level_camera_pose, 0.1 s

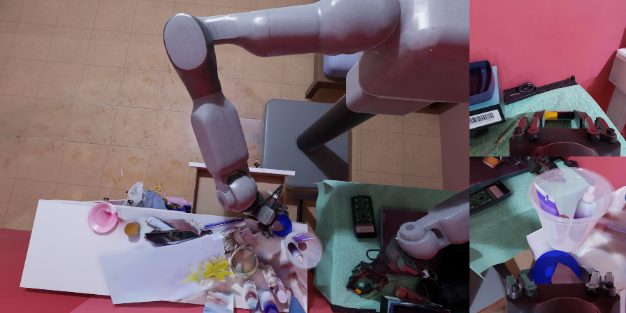R 163 821 -111, 53 77 -37, -57 0 -82, 75. L 421 867 -333, -39 57 -72, -88 0 48, 48. Camera 879, 0 99 16, 100 0 0
R541705222553577463443500418075 L605717167461557428412500548048

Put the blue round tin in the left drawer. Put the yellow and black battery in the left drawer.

R541705222553577463443500418064 L605715167461558428412500547036
